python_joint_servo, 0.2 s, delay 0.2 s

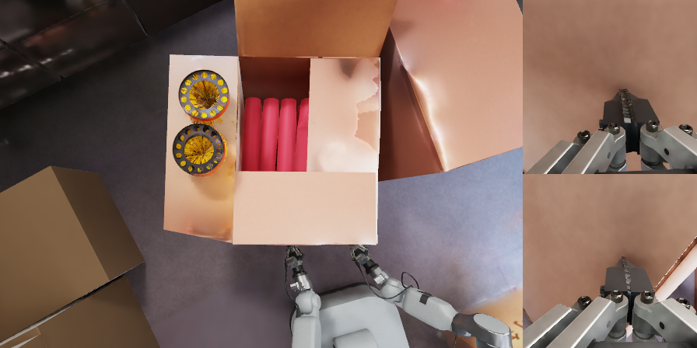R joints -48 63 -50 57 23 27 35, 451 -73 417, 88 34 -34, 45 -83 32, 0. L joints 61 -75 6 -57 -54 -29 -10, 516 189 425, 92 2 -38, 18 -90 41, 0. Camera 723 268 1794, 8 -2 -100, -24 -97 0
right.servo_j([-0.831, 1.101, -0.875, 0.996, 0.399, 0.473, 0.611])
right.gripper.move(0.000)
left.servo_j([1.068, -1.301, 0.110, -1.002, -0.940, -0.514, -0.166])
left.gripper.move(0.000)

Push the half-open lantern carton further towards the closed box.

right.servo_j([-0.833, 1.101, -0.877, 0.994, 0.398, 0.475, 0.607])
left.servo_j([1.074, -1.299, 0.108, -1.000, -0.939, -0.519, -0.165])
